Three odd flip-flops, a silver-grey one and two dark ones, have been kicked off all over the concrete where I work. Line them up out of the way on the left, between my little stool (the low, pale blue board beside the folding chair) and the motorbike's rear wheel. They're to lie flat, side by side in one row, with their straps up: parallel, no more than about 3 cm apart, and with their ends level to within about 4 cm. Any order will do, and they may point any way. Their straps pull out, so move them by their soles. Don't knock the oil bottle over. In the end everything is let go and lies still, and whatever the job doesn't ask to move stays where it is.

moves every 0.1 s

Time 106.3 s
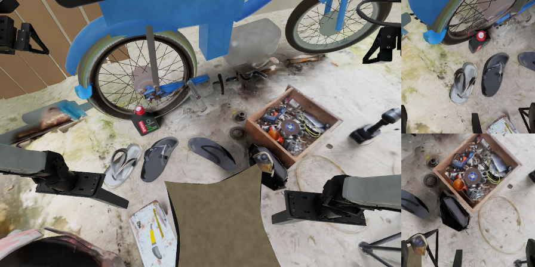C559 R605573342508589545599498488099 L381575363503589545600501492098

L498508499
L495515499499500500500
L491526496498501500500
L487531494498501500500
L484545492497503500500
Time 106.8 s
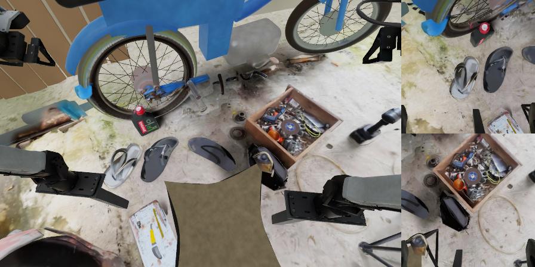C559 R605573342508589545599498488099 L378587362502591540600501492098

L481556491497504500500
L479566489495505500500
L479568489495505500500
L479568489495506500500
L479568490495506500500
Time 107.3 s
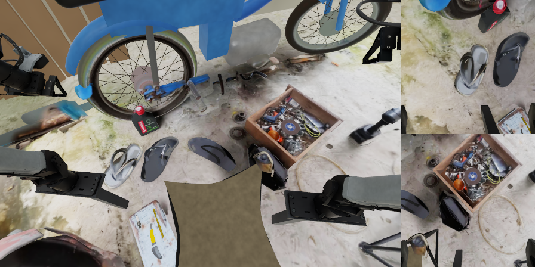C559 R605573342508589545599498488099 L367616359502594534600502491098

L479572490494506500500
L479574489492506499500
L479574488492506499500
L479573489493506499500
L480573488493506499500
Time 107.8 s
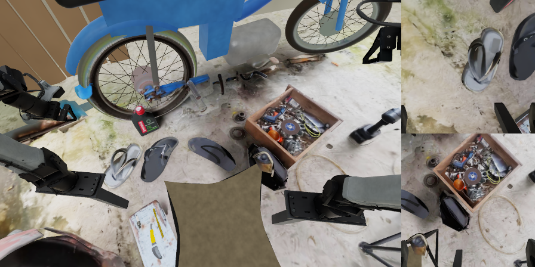C559 R605573342508589545599498488099 L357648357502597525599501487098

L480574487492505499500
L479574487492505500500
L478574486491505500500
L477574485491505501500
L475573488492504501500
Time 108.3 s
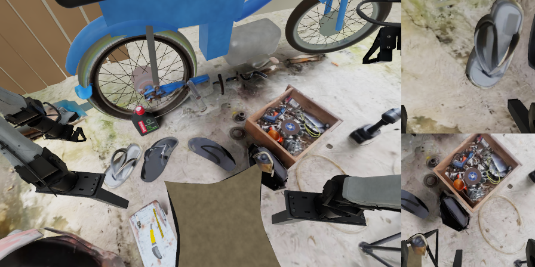C559 R605573342508589545599498488099 L349681351505599513599498483098

L469570495494504503500
L467569496494504503500
L468571495494504503500
L468572494494504504500
L470571494494504504500
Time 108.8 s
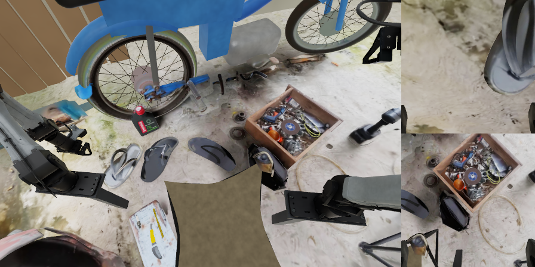C559 R605573342508589545599498488099 L338713348503600504598497480098

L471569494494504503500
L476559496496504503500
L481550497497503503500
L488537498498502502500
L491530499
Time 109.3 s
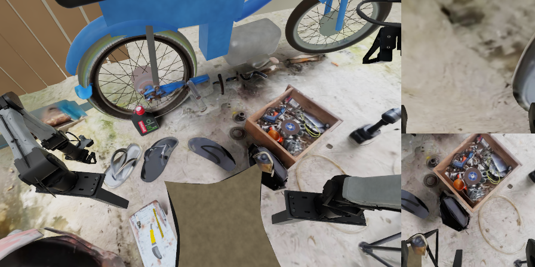C559 R605573342508589545599498488099 L332735347501600499597498477098

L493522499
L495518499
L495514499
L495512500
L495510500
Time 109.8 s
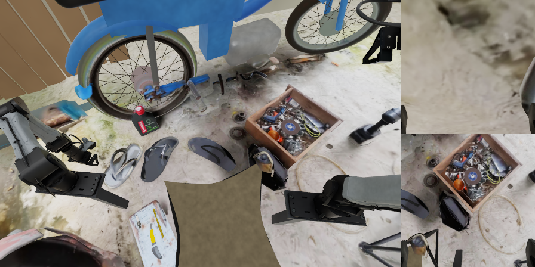C559 R605573342508589545599498488099 L331741347501600498597498476098

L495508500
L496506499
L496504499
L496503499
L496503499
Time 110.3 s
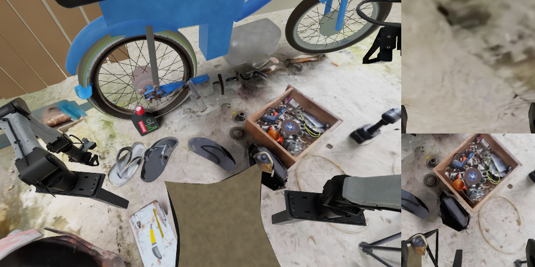C559 R605573342508589545599498488099 L331742347501600498597498476098

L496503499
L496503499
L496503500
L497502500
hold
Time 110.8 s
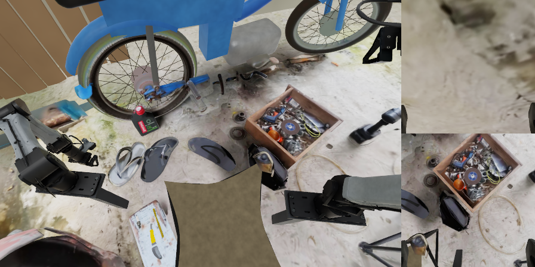C559 R605573342508589545599498488099 L330743347501600498597499476098

hold
hold
L506490507503500501491
L512479513505500501491
L530467519508500499478
L537457533512500498482
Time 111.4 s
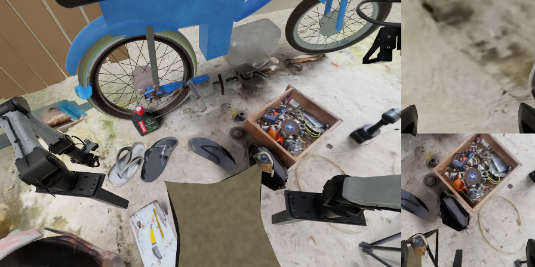C559 R605573342508589545599498488099 L337739346500600501597500475077

L550466542515499497477
L564480539515497494485
L575490534515496492479
L579492530514495490486
L579494529513494489479
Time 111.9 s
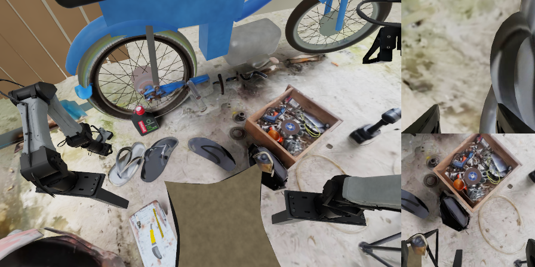C559 R605573342508589545599498488099 L361733363501597525595507470042

L579497525512494489485
L579499520511494489479
L578500516509493489486
L572502515508493489484
L566502517509492491490
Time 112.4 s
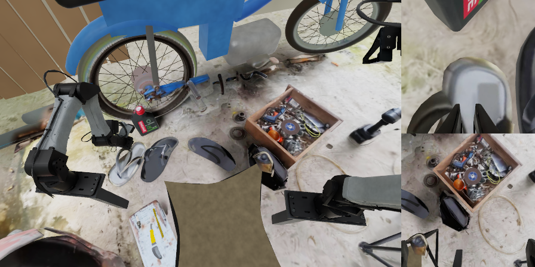C559 R605573342508589545599498488099 L393733375511589544595504468010

L549511514507491493493
L536517513505492495500
L520520507502492497496
L511519504501493498500
L507515503501495498500
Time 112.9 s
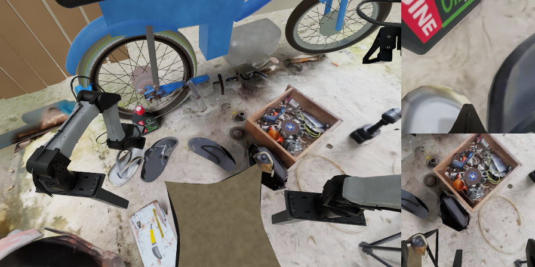C559 R605573342508589545599498488099 L405741379513585550596501473000

L506513502501497499500
L505509501
L505507501
L505505501
L505504500
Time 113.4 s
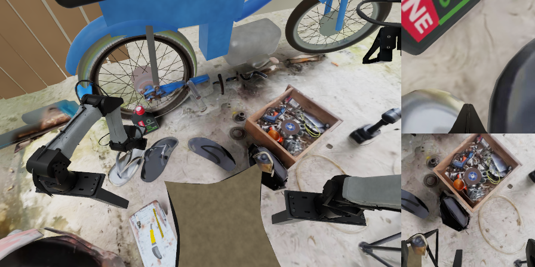C559 R605573342508589545599498488099 L405745380512585552597502474000

L505502499
L505501498
L505500499
L504500498
L504500498
L504500498
L504500498
L504500498
L503500498
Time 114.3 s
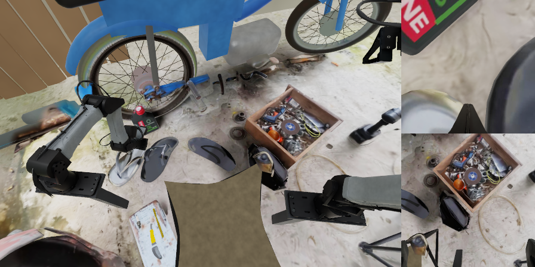C559 R605573342508589545599498488099 L406745380512585552597501474000

hold
hold
hold
R493508505500497501494 L502513500
R485516509500495502494 L504526501
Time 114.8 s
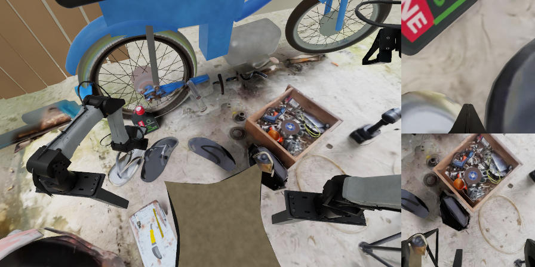C559 R605575343507589545599498489095 L407747381512585552597501475000

R472528517500490502485 L504534500
R461535521501487502488 L502533498
R453542523501485502480 L500525500
R450545524501484501485 L500518503
R449546524501484501480 L499509501
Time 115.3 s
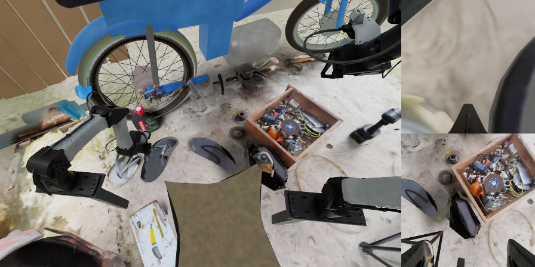C559 R588593354496589546599499511064 L408758380512585551597501475000

R449549525500484500486 L498504497
R450554526497484500480 L496502488
R451557525496484500486 L495501482
R453559524497484499481 L490501481
R454560522497483499487 L487502484
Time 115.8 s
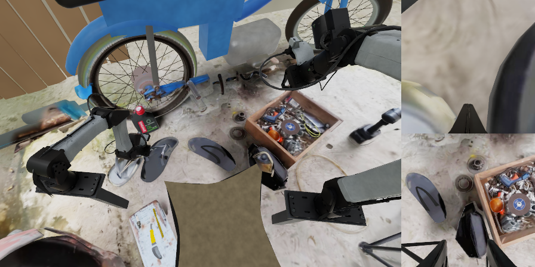C559 R567616367485589543594499533031 L407759376513584552597501475000

R456563519496482498484 L483501494
R457565517496482498489 L478500502
R459569513495483498487 L472499507501501500500
R461571510495483498492 L470498510
R466573506495485497493 L469497509501504500500
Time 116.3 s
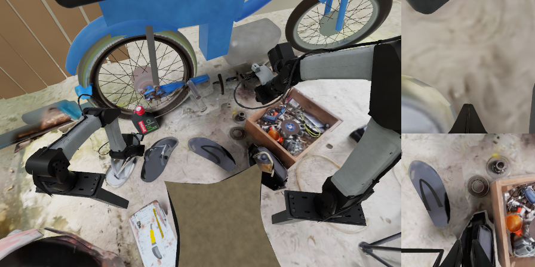C559 R551646375480592535586499552008 L396759377511585552598500479000

R469573504495485497500 L469496511501505501500
R473574502494487497493 L469494513502505501500
R475573503495488497500 L466493515503504502500
R478570505497490497500 L464493514503504502500
R480569504497491496500 L463493513502504503500
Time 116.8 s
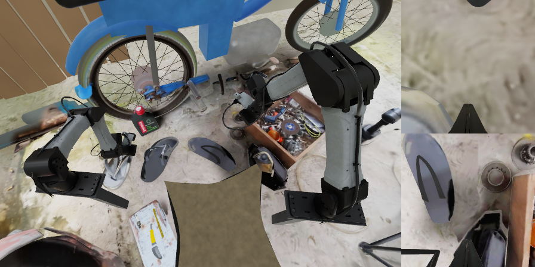C559 R543680374482596521578501563000 L385759378513585552598498478000

R484571501496492495500 L475497507501504503500
R486573501497493494500 L487500502501504503500
R488574501497494494500 L503491505501504502514
R488574501497494494500 L512481510502503502505
R490572502499494495500 L524466510501507502516
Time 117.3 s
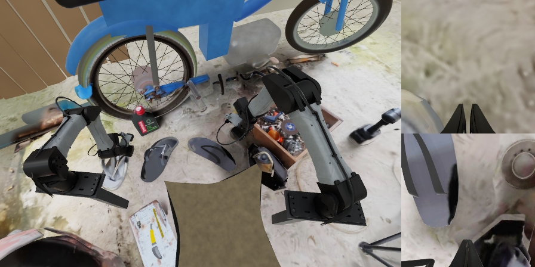C559 R539713370487599510574503568000 L384758375513586549597499475009

R491570504500495495500 L534453513500512502513
R493559505501496496500 L539443518500515503531
R494550506502497497500 L541440517500517503522
R495536506503497499500 L548444517499519503531
R495529506503498499500 L553451514498520504521
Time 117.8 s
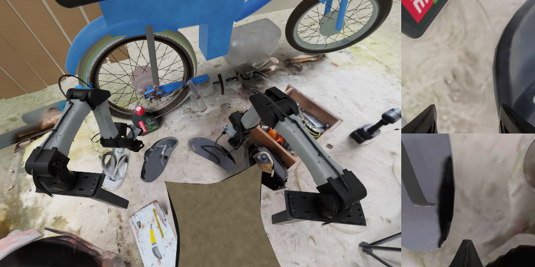C559 R539737369490599508572502569000 L402739374521590537589499454055

R495521506503498499500 L561463523499520504523
R495517507503498499500 L566472532500518504514
R495513506503498500500 L568480540501516503517
R496510505502498500500 L570482548502514502511
R496509504 L567485548503513502515
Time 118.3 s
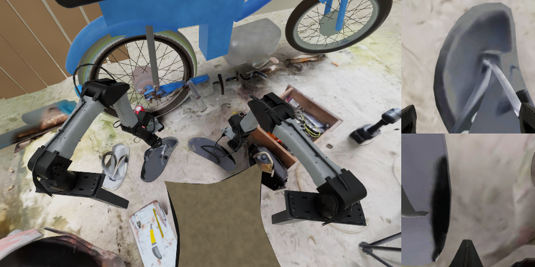C559 R538742370490599508572501569000 L428735379522595521573498432086

R496507504502498500500 L565488544503512501510
R496505503 L551498535502509501509
R497504503 L537511523501507501505
R496503503 L517523508499504501500
R496502504 L505527500
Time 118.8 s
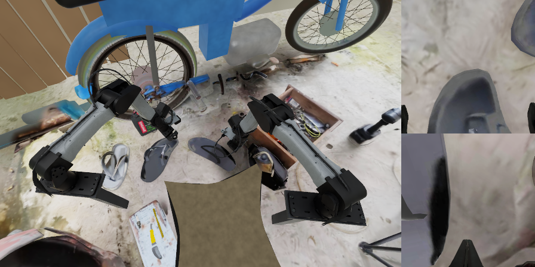C559 R538743370490599508572501569000 L446737390523596519565500424097

R496502503 L501521501
R496502503 L502514503
R496502503 L503508505
R496502503 L503506505
R496503503 L503505504
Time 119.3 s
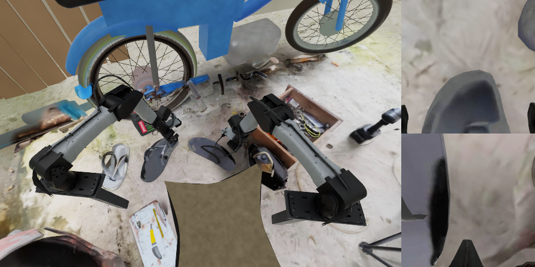C559 R538743370490599509572501569000 L446742390522596519565500424097

R497502503 L502505502
R498502501 L502503502
R499501501 L502502502
R499501501 L502501502
R499501501 L502501503
R499501501 L502500502
R499501501 L502500502
R499501501 L501501502
L502500502
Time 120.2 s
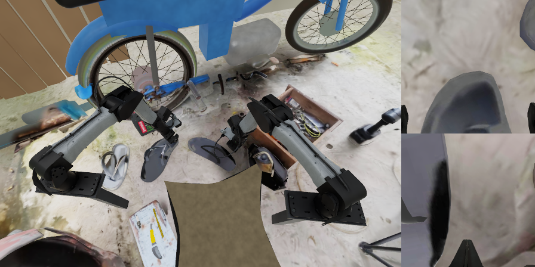C559 R538744370490599509571501570000 L446743390522596519565500424097

L502500502
L502500502
L502501502
L502500502
L501500502
L501500501
hold
R504512495498495497500 L502513501
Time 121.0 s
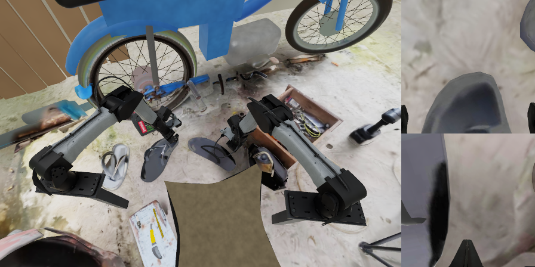C559 R537744371490599510571500571000 L446744390522596519565500424097

R508523490496490495500 L503525502500502500500
R509531486495489494500 L503535500
R509534483495490494500 L501538497500503500500
R505528489497494496500 L498529496
R502520495498497498500 L494519495
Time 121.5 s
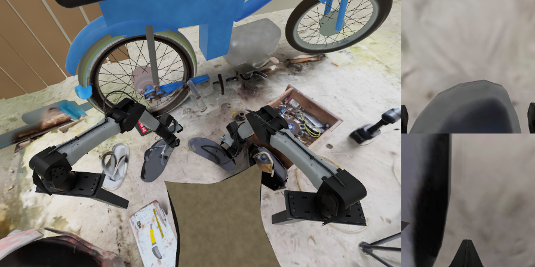C559 R540757367495600505563499578000 L445757388522596517565499424097

R498507500 L490507494
R494499501500499500500 L489500496502502499500
R484495495500498500500 L483500487
R476493488499497499500 L479499485
R470493484 L482499489
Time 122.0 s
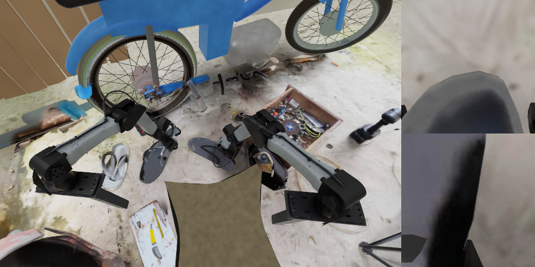C559 R535758365496600505558498581000 L443759385523595520564501423097

R468493483 L487499494
R467493483499503501500 L491499497498501501463
R466493484500505502500 L492499497498501501463
R466493485500506503500 L492498498498501501470
R465493486501507504500 L493498498499501501470
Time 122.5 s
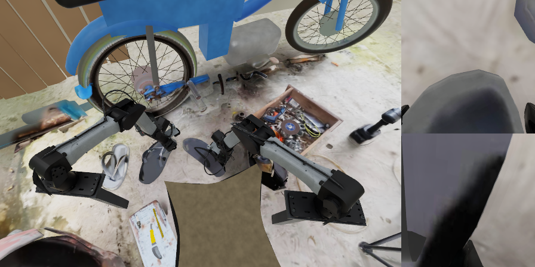C559 R522758357496600506557497582000 L442759384523595520563501423091

R464494487502507506500 L490484502500499500470
R464495486502507506500 L487470504500498500490
R469497485501507506500 L476467509501493499490
R474499484500507505500 L473464523505489497490
R481500487500506505500 L475466528506488497490
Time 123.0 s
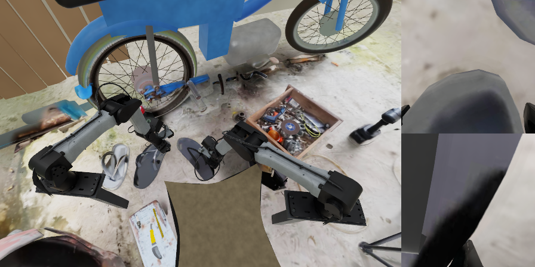C559 R507757353488599513560497580000 L432754379520596519568500427090

R482501488500506505500 L470474522504486498490
R482502488501505505500 L466481515503486498490
R483503487501504505500 L464485512503486498490
R482503487501503505500 L464489509502486499490
R483502490501503505500 L470491510503488499490
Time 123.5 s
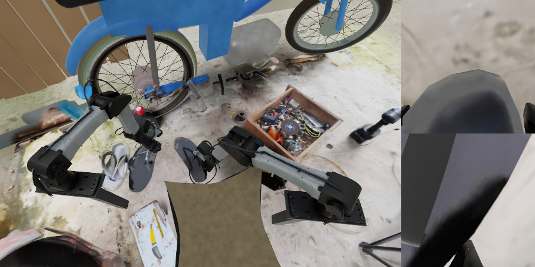C559 R499758349481597517561498579000 L417753378516596522580500440090

R485501493501503504500 L475492510503489499490
R486500496501503504500 L478493508502491499490
R487498499501503504500 L482495506501493499490
R487498500501502504500 L487497506502494499490
R486498500502502504500 L490499506502496499490
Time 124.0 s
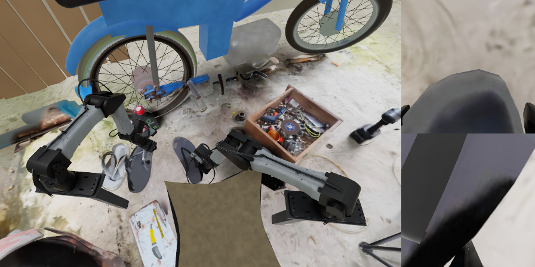C559 R494758347477595520561498579000 L411753379515596525585501448090

R486498500502501504500 L491502502501496499490
R488498499501501504500 L491505499500497499490
R489498500501502504500 L491506498500497499490
R489498500501502504500 L492506500500497499490
R488498500501502504500 L492505504501497500490
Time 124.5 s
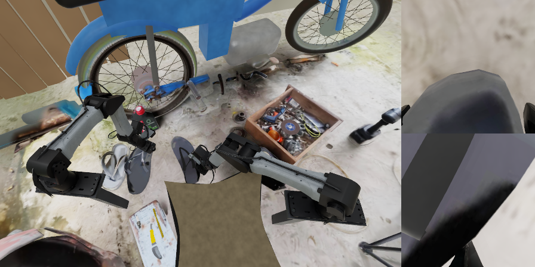C559 R490758347473594522560499580000 L409755377514596525586500450090

R491498500501502503500 L494503505
R494498501 L495501505
R496498501 L496500504
R497498502 L496500504
R497498502 L496500504
R497498502 L496500504
R497498502 L496500504
R497497502 L497499504
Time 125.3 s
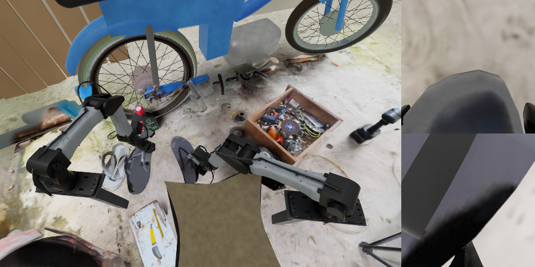C559 R489758347472593523560499580000 L408756378514596525587500451089

R498498502 L498499503
R498498501 L500499503
R498498501 L500499503
R498498501 L500499503
R498498501 L500499503
R498498501 L500499503
R498498501 L500499503
R498498501 L500499503
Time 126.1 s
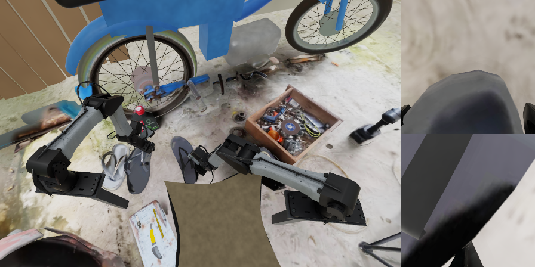C559 R489758347472593523561499579000 L407756378513596525587500452089

R498498501 L500499503
R499498501 L501499502
R499498501 L501499502
R499498501 L501499502
R499498501
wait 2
R499498501
R499498501
hold
R506487508499501499500 L504501501
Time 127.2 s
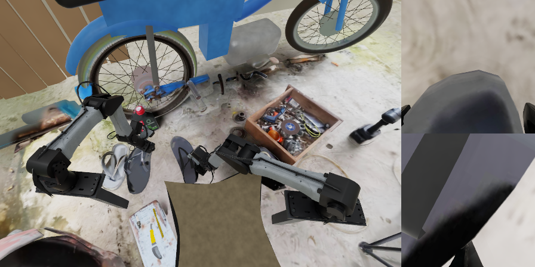C559 R489758346472593523562499579000 L407755378514596526588501452089

R513475515498503498500 L507503502
R518453520500505500500 L507502502
R512431531503507505500 L505502500
R511421535505508507500 L505501497499500499514
R515422533505508506500 L504501496498500499510
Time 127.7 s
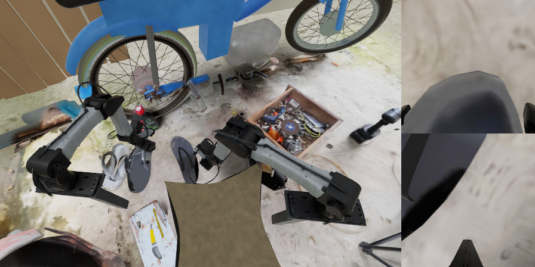C559 R498741350473593525567499574000 L408756380514595527588501452093

R528434532503510504500 L504501496498500500509
R538444532502512502500 L503502494
R545452538502514502500 L506488501499501500500
R547455543502515502500 L508475509
R547456546502515502500 L508455509500501500500
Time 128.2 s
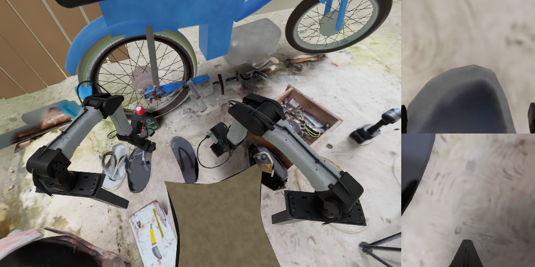C559 R514723363477592531579499561000 L408754379513596525588500452097

R547456547502515502500 L508437515
R547457544501515501500 L520436504502497499500
R548458542501514501500 L531445490500494500500
R541463535501512501500 L547466467495489501500
R534468529501510501500 L554481455493484502500
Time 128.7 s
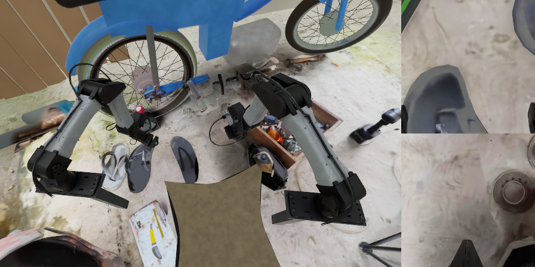C559 R533710379483592537590499543000 L420735375512596525589500455097

R522482513499505500500 L556488451492479502500
R513494501498502499500 L555488451492475502500
R507497498 L555485456494473501500
R506496498 L557484459495472501500
R506496498 L560484462495472500500
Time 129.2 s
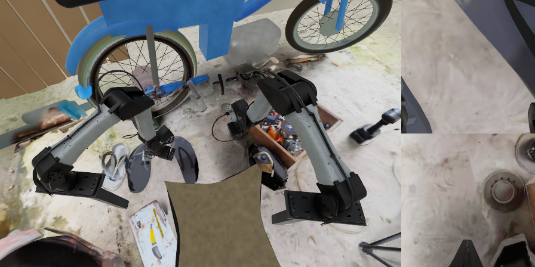C559 R536709381485592537592499540000 L442733351502599512597501474097

R506496498 L564484464496472498500
R506496498 L564484462496473497500
R506496498 L563486458495473498500
R505495500 L557491457494474498500
R503494504 L554496458494476497500
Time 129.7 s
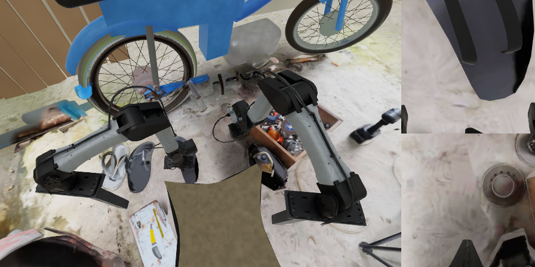C559 R537710379486593535592499540000 L468730333500600505600500500097

R500493505 L537507465494480498500
R499494504 L521519469494484501500
R498495503 L501527476494488504500
R498496502 L493527483495492504500
R498496502 L492521488497495503500
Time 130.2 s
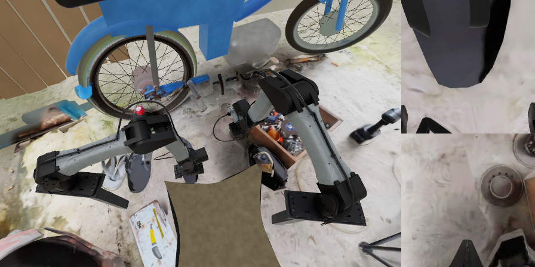C559 R538709380486593535592499539000 L478737327502600501599498516097

R498496502 L493516490498498503500
R498496502 L494513491498499503500
R498497502 L494511491498500503500
R499498501 L492509491498500503500
R499498501 L491508490498501503500
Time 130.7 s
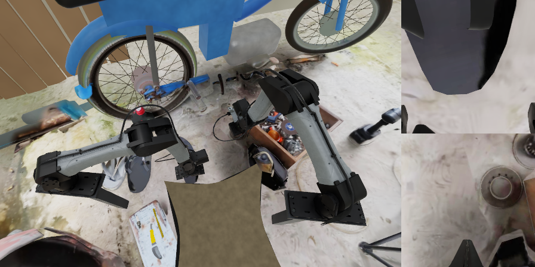C559 R538708380486592535592499539000 L479740327502600501598498518097

R499498501 L491507490498501503500
R499498501 L492506491498501503500
R499498501 L492505491498501503500
R499498501 L493504491498501503500
R499498501 L492504491498501503500
